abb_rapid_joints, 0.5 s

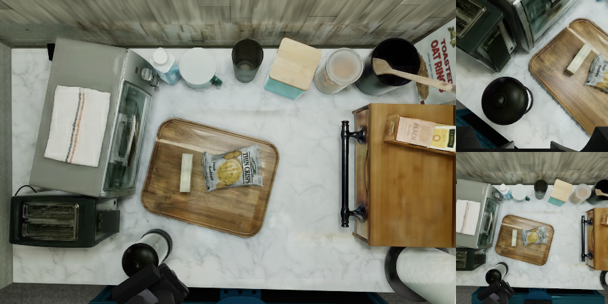R joints 40 81 93 -70 1 6, 229 193 263, 41 32 -85, 56 -83 -5, 47. Camera 510 38 1059, 4 1 -100, 1 -100 -1
MoveAbsJ [39.6,81.3,92.8,-69.7,0.8,6.3], vmax, fine, tool0;
g_MoveTo 46.7;

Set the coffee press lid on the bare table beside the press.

MoveAbsJ [47.4,85.5,96.3,-71.3,4.5,8.9], vmax, fine, tool0;
g_MoveTo 47.1;
